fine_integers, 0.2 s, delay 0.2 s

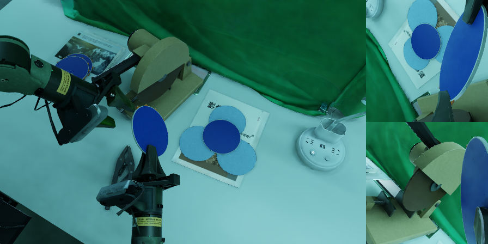R 282 -85 243, 86 51 4, 39 -70 60, 3. L 301 -9 313, 37 -48 -80, -63 50 -59, 51. Camera 106 -265 829, 41 23 -88, 50 -87 1
28182,-8510,24294,17553,11851,22118,297,30100,-885,31264,-11827,25922,-9365,5102

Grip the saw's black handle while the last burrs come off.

33213,-7732,23869,21748,6790,23207,0,34871,4739,31545,-23145,17536,-10297,5248
